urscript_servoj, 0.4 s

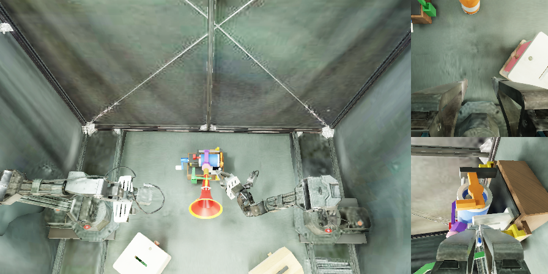R joints -1 19 41 64 -60 62, 176 -41 108, 79 56 -25, -20 -15 -97, 0. L joints -1 -41 36 1 76 -2, 1 254 237, 0 -30 -95, -100 -1 0, 32. Camera -229 12 1245, 45 0 -89, 2 -100 1
servoj([-0.0260, 0.3333, 0.7221, 1.1241, -1.0527, 1.0841]) # right
rq_move(255) # right
servoj([-0.0237, -0.7100, 0.6327, 0.0129, 1.3252, -0.0415]) # left
rq_move(94) # left

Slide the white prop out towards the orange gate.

servoj([-0.0261, 0.3233, 0.7371, 1.1287, -1.0584, 1.0994]) # right
rq_move(96) # left
